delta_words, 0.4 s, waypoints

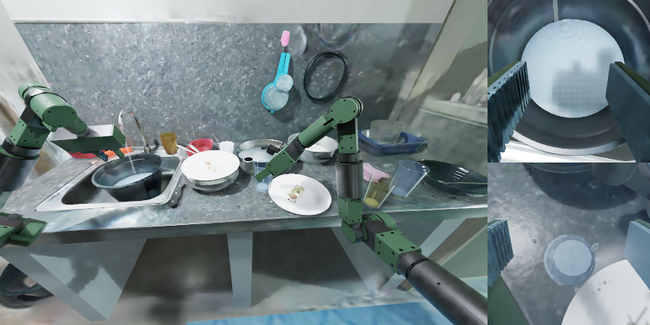R 67 316 459, -54 78 31, 53 3 85, 71. L -485 295 534, -13 84 53, 97 0 23, 48. Base. Head 0 31. Camera 445, -1 52 85, 100 1 0

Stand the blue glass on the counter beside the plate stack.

R left 147 up 15 near 80 tipaway 2 ccw 8 tipleft 3 close 41 L close 1 B500500502 E500499
